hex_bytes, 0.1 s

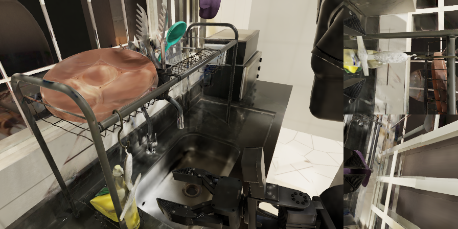R 175 -60 1111, -58 78 22, 36 0 93, 9. L -27 372 306, -90 16 41, 41 0 91, 75. Camera 666, -2 51 86, 100 4 0

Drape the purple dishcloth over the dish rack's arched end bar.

800800800800800800FFF800800800800800800433
